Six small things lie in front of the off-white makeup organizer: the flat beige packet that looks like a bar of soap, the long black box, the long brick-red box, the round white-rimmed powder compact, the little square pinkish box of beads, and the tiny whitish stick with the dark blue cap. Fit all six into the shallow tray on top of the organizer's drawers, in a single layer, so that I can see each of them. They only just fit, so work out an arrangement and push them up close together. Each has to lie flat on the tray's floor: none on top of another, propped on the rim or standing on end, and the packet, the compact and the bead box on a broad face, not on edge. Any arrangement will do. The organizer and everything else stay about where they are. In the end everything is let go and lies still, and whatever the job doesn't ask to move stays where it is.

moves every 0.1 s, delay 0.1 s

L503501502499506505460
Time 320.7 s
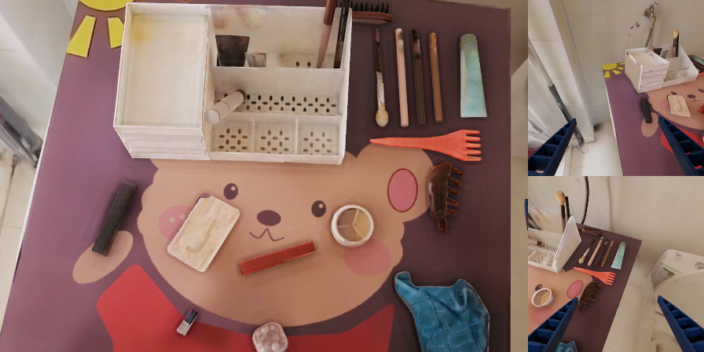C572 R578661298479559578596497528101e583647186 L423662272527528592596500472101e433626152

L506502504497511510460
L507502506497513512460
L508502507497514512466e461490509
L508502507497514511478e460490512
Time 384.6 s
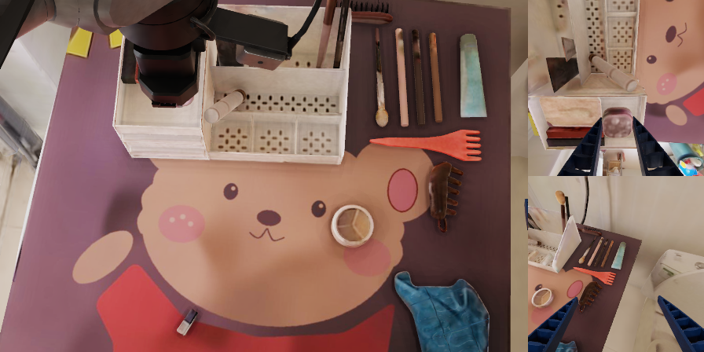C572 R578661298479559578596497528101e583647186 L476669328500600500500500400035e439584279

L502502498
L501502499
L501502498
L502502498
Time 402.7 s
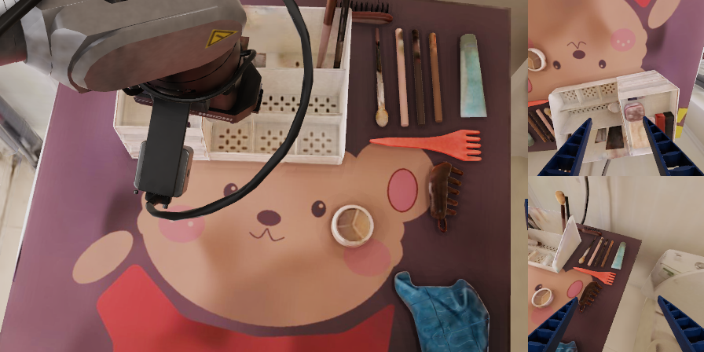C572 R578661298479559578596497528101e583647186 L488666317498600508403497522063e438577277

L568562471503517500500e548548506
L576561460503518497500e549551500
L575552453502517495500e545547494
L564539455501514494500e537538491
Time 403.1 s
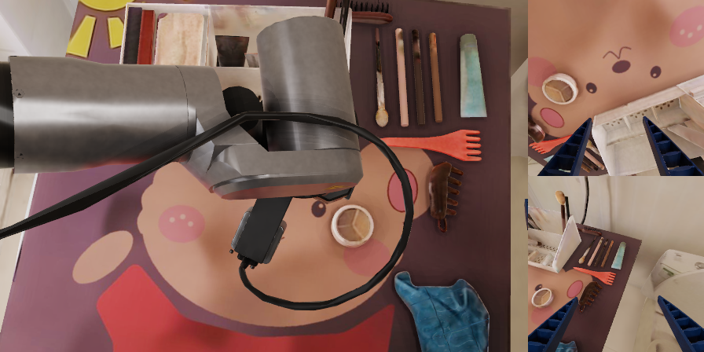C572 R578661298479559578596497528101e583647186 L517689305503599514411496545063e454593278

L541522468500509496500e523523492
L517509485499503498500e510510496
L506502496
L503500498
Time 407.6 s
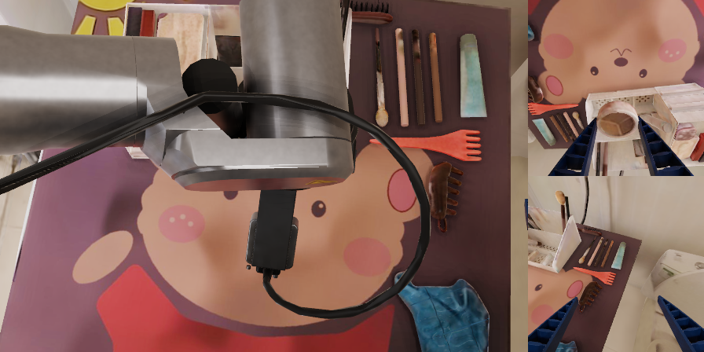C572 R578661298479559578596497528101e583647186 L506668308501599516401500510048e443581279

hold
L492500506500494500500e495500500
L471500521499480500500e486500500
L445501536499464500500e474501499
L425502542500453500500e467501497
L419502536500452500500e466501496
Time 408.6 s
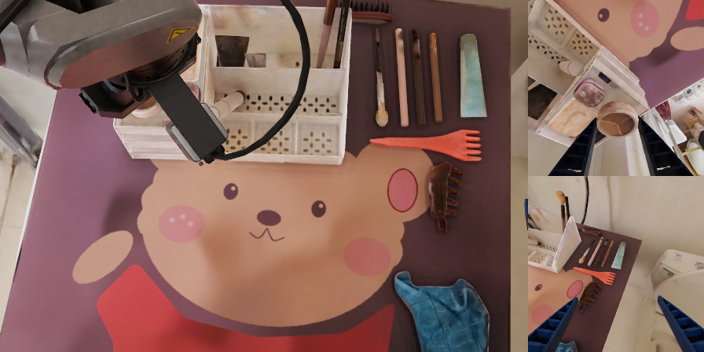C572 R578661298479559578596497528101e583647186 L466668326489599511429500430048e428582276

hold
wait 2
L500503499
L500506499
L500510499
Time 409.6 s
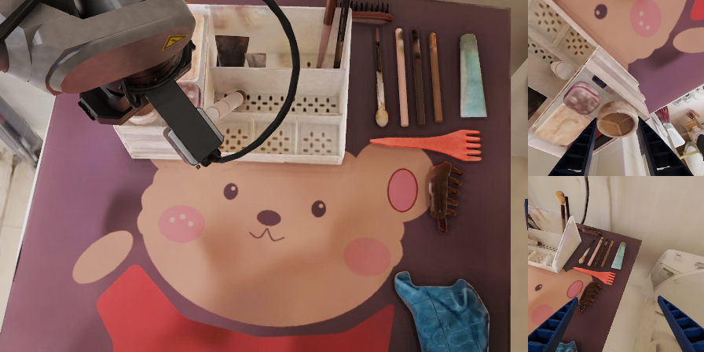C572 R578661298479559578596497528101e583647186 L465673326489599511429500430048e429582277

L503507499
L503505499500501500514
L502503499500501500507
L502502498
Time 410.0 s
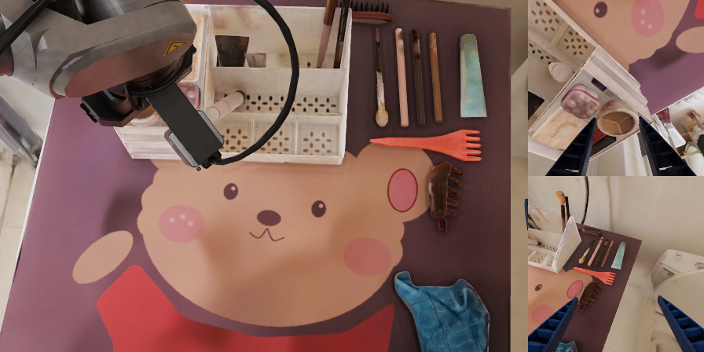C572 R578661298479559578596497528101e583647186 L465674327489599511428500430057e429583277

L502502498
L501501499
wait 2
L501491500
L501480500
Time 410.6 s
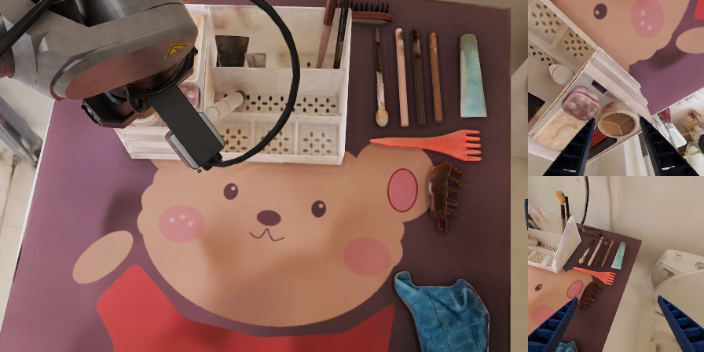C572 R578661298479559578596497528101e583647186 L465674326489599511428499430055e429581277

L502472501501500500515e501479497
L501472501501500500515e502477496
L499483502501500500509
L499494502
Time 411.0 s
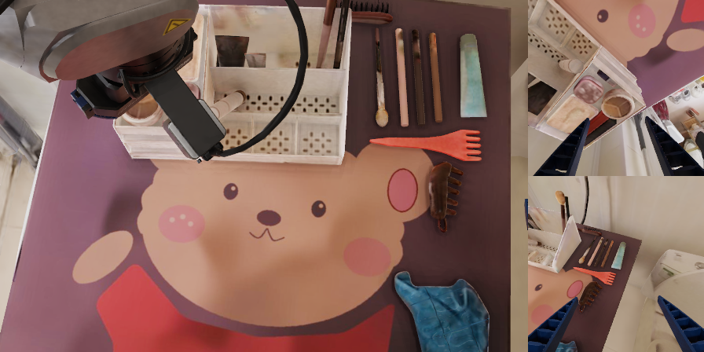C572 R578661298479559578596497528101e583647186 L466664326489599512428500430069e430576276

hold
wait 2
L497500500498498499500e499501500
L489500499495492497500e496502499
L481499499491484493500e490504498
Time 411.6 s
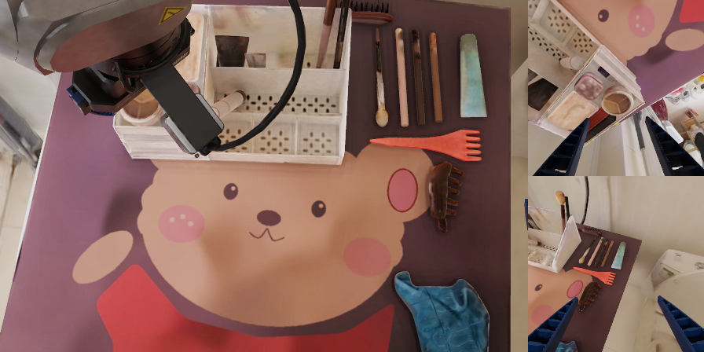C572 R578661298479559578596497528101e583647186 L465664326491599508431499427069e428576275

L475496500489478489500e485505497
L475492503488475485500e483506496
L478488506489475481500e482507496
L480484510492475480500e482506495
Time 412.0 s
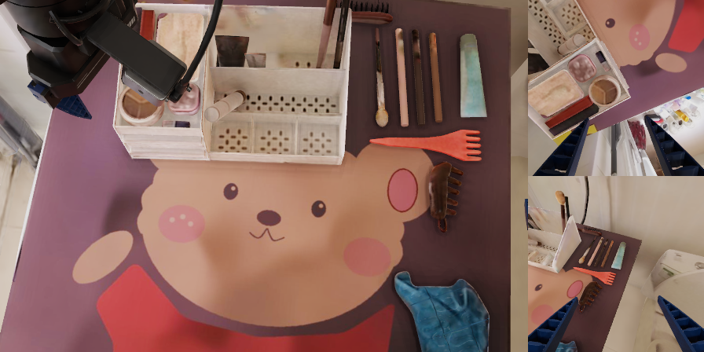C572 R578661298479559578596497528101e583647186 L456661326514599491458498409069e423577274

L482482513495478482500e484505495
L485484513497484486500e489505497
L490490509499491491500e494504498
L496496504500496496500e496501499
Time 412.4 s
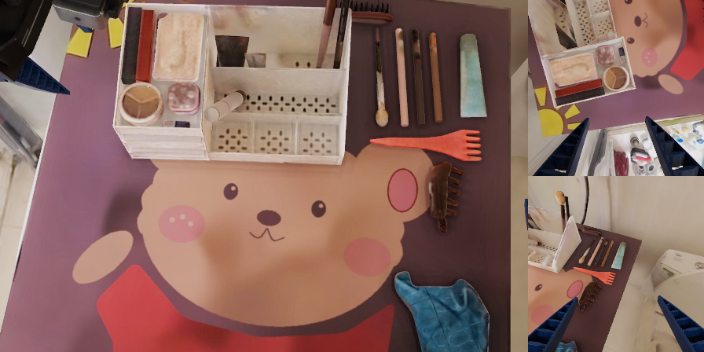C572 R578661298479559578596497528101e583647186 L451655330536593493480500402069e419579273

hold
hold
hold
hold
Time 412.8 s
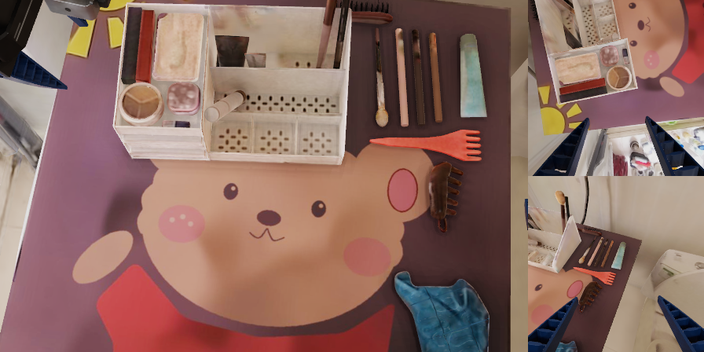C572 R578661298479559578596497528101e583647186 L451654330537593493481500402069e418579272

hold
hold
hold
hold
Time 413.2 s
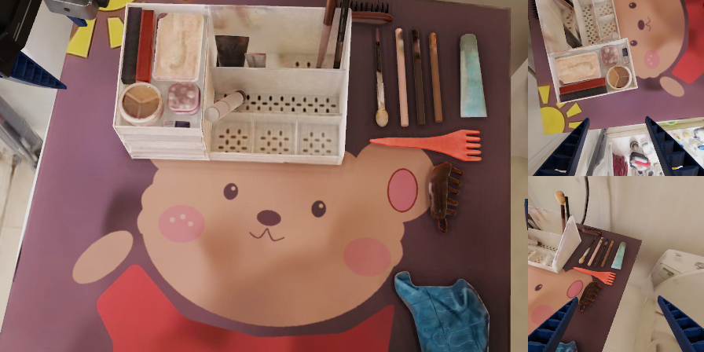C572 R578661298479559578596497528101e583647186 L450654330537593493481500402069e418579272

hold
hold
hold
hold
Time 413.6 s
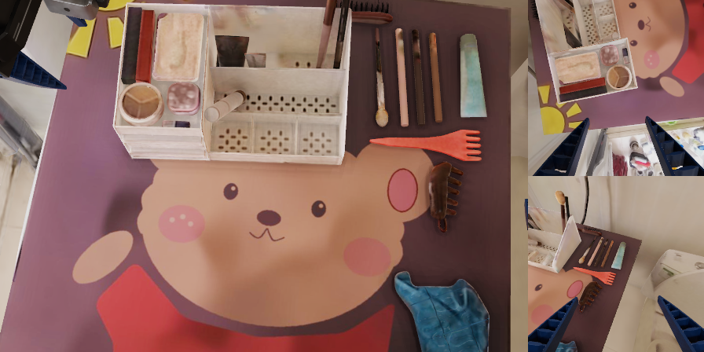C572 R578661298479559578596497528101e583647186 L450655330537593493481500402069e418579272

hold
hold
hold
hold
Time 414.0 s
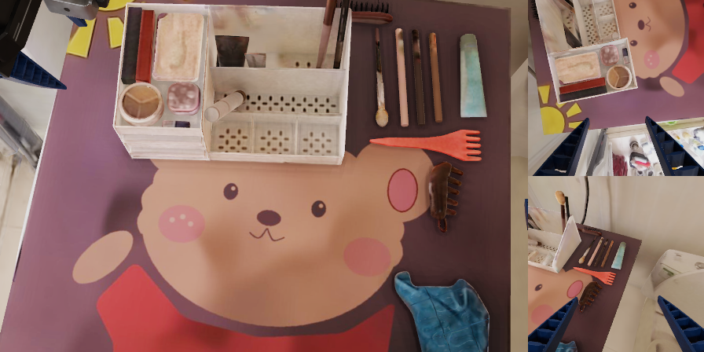C572 R578661298479559578596497528101e583647186 L450655330537593493481500402069e418579272

done
